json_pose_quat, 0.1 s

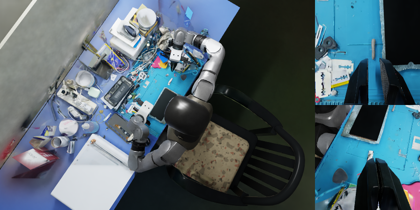R 158 -213 94, -19 78 -60, 97 24 0, 0. L 180 24 38, -5 -49 -87, -99 11 0, 13. Camera 96 91 1228, 4 -10 -99, -89 -46 1
{"right": {"position": [0.158, -0.213, 0.094], "rotation": [0.352, -0.553, -0.703, -0.276], "gripper": 0.000}, "left": {"position": [0.180, 0.024, 0.038], "rotation": [0.190, 0.646, -0.719, 0.171], "gripper": 0.013}}

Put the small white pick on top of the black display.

{"left": {"position": [0.178, 0.024, 0.037], "rotation": [0.194, 0.647, -0.718, 0.168], "gripper": 0.014}}
